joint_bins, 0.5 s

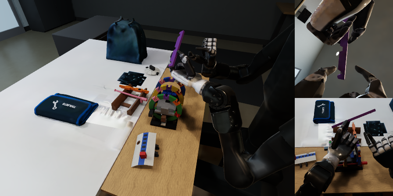R joints -21 -20 25 -11 -104 5 -56, 374 -43 287, 77 51 39, -62 43 65, 35, tips 9 89 177, 9 144 190, -6 89 119, -24 94 123, -44 99 121. L joints -25 9 -31 -33 -90 -4 53, 431 22 301, 44 -37 82, 78 -30 -55, 19, tips -13 103 175, -12 147 178, 3 103 116, 23 104 115, 41 111 118. Camera 312 608 570, 28 -72 -63, -93 -36 0

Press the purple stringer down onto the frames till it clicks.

128 128 128 128 128 128 128 123 128 128 128 128 128 128 128 128 128 128 128 128 128 128 128 131 127 129 127 124 128 128 0 128 128 128 128 128 128 128 128 128 128 128 128 128 128 128
